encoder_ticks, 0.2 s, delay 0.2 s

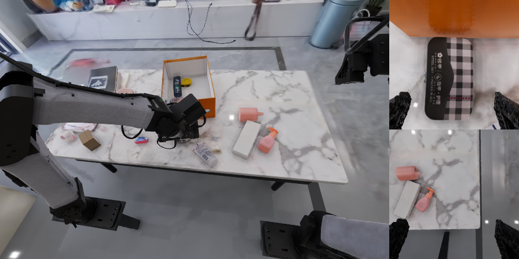R joints -14 78 99 -84 -5 -12, 279 -360 307, 46 -2 -89, -2 -100 1, 94. L joints -50 105 63 -32 -26 -59, 298 68 40, 49 8 -86, 20 -98 2, 91. Camera -41 -76 552, 56 15 -81, 14 -99 -8
1888,2936,3172,1095,1987,1913,94,1477,3248,2770,1688,1754,1378,91

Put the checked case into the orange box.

1888,2936,3172,1095,1987,1913,94,1488,3286,2763,1726,1755,1391,92
